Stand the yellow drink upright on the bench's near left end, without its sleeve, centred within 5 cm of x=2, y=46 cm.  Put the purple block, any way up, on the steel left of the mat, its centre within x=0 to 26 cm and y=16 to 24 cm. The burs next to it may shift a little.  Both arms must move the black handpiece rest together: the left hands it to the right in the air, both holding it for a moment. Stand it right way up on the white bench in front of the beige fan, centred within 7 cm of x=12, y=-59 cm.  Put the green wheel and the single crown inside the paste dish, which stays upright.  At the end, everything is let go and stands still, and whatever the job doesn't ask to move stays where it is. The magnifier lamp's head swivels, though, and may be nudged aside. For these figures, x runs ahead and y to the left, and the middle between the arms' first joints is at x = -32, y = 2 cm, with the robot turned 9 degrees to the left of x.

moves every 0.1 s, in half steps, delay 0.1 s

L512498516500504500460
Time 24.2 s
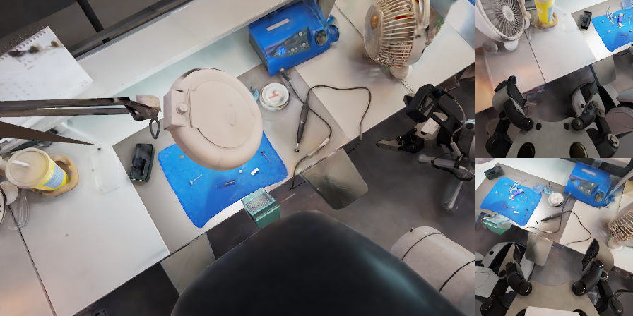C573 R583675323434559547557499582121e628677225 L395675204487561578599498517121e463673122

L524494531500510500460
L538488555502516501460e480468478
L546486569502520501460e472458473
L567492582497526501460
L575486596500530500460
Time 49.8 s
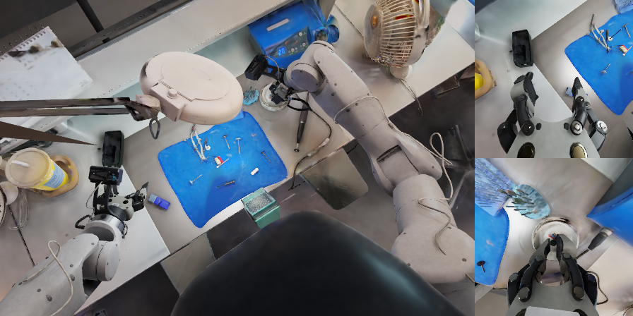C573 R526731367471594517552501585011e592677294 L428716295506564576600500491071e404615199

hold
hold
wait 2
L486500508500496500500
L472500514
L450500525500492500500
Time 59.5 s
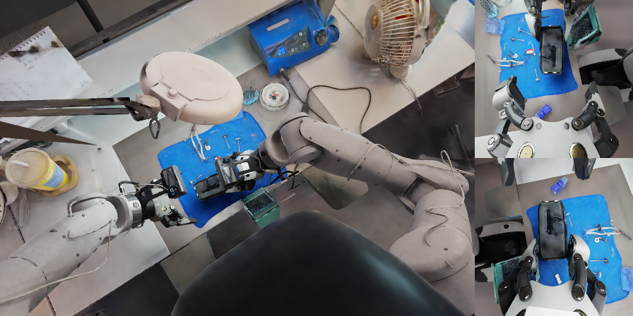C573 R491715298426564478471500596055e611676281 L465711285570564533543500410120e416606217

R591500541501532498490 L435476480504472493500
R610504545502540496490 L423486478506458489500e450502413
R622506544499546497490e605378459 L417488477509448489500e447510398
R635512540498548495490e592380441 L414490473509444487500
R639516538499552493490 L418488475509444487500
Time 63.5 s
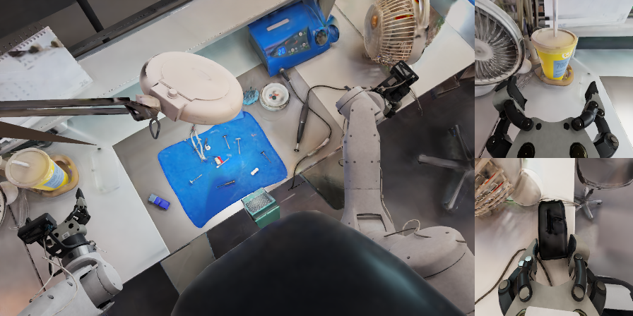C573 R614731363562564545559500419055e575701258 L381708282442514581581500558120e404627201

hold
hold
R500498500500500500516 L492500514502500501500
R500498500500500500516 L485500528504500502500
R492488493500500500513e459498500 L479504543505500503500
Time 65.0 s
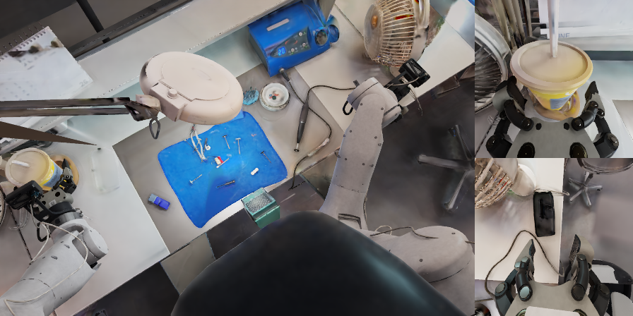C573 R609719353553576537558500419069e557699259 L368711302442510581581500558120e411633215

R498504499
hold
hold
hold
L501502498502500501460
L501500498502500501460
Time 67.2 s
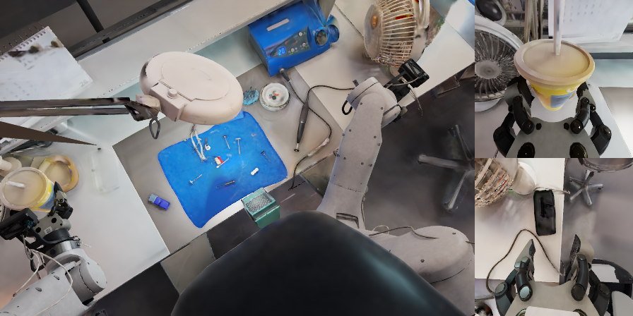C573 R609719353552577537558500419069e556698260 L377699280445509583583500555090e406619203

L524516406500502500490e472518418
L521520411
L523526412502502501490
L524528419e487532429
L521528425498502499490e487534415
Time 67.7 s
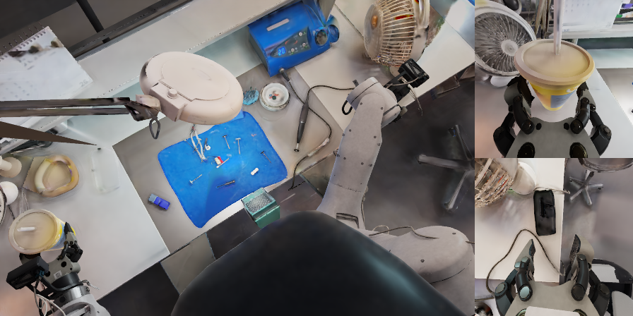C573 R609719353552577537558500419069e556698260 L384705258448509585585501552090e401623189

L511518442
L508512461
L508512473e500522463
L509516475e500524459
L503514479
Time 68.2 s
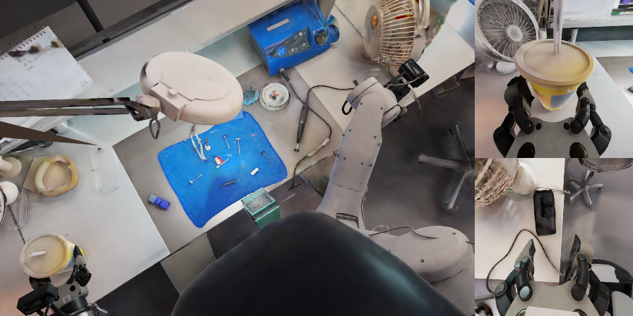C573 R609719353552577537558500419069e556698260 L387711247448510585585500552090e400629177

L504512484
L502504492
Le501506489
Le501504489
hold
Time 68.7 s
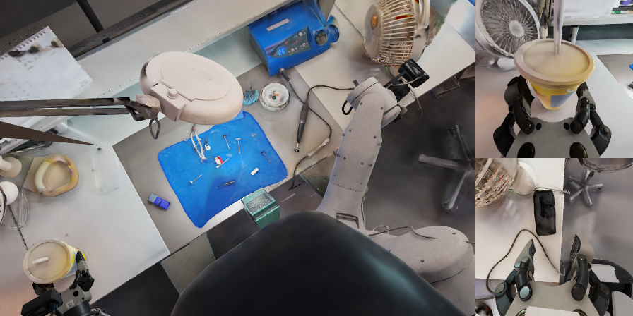C573 R609719353552577537558500419070e556698260 L388712245448509585585500552090e400631174

hold
hold
L499500497502500501532
L499500497500500500532
L499500497500500500527
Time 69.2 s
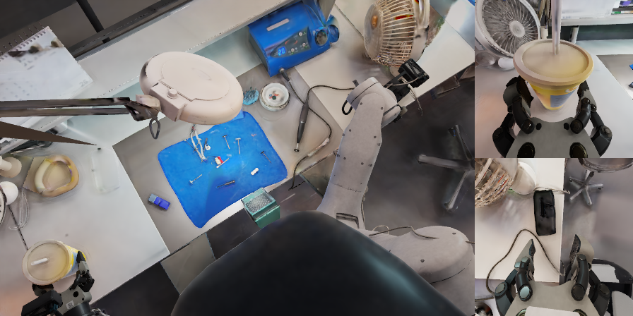C573 R609719353552577537558500419070e556698260 L388712245448509585585500553112e400632173

L501496498500500500508
L510494485
L517492473e502498463
L528488454e507498442
L533484440
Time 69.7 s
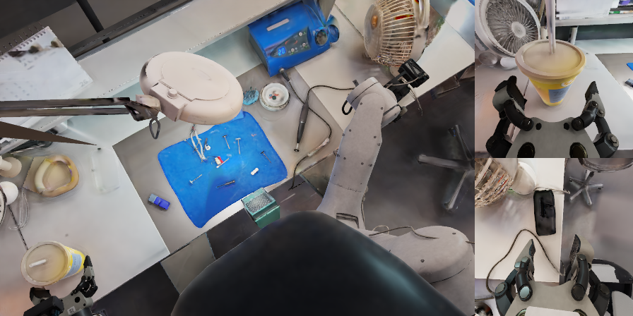C573 R609719353552577537558500419070e556698260 L391710240448509585585501552120e401631167

L537484436
L536482440
L526486453e520496431
L518490467e520498435
L505494482
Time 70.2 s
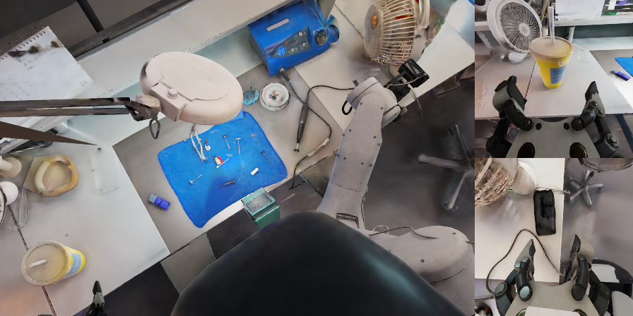C573 R609719353552577537558500419070e556698260 L399706226448509585585500552120e403629154

L503498495
hold
hold
hold
hold
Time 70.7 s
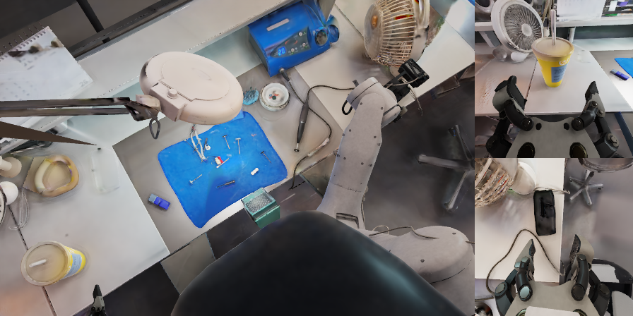C573 R609719353552577537558500419070e556698260 L399706226447509585585500553120e404629151

hold
hold
hold
hold
hold
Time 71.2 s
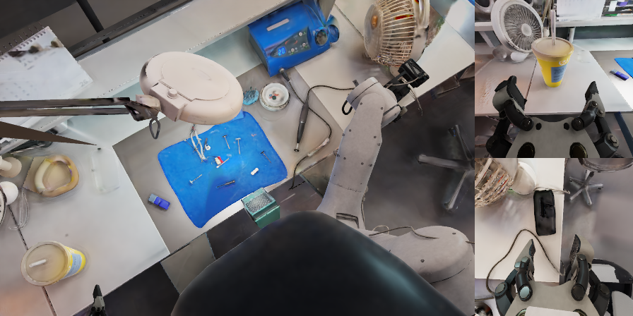C573 R609719353552577537558500419070e556698260 L399706226448509585585500553120e404629151

hold
hold
hold
hold
hold
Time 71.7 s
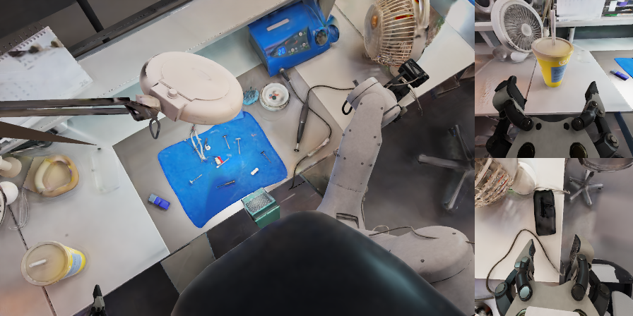C573 R609719353552577537558500419070e556698260 L399706226448509585585500553120e404629151

done
